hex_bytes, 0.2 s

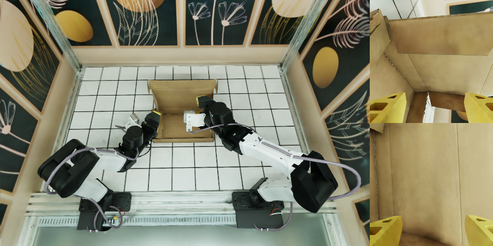R 56 754 497, -44 39 81, 4 -89 45, 57. L -115 827 483, 41 22 88, 19 -97 16, 52. Camera 963, 0 87 49, 100 0 0

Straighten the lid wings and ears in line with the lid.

7B778383A6987507355DE7C68578607B89167C3652
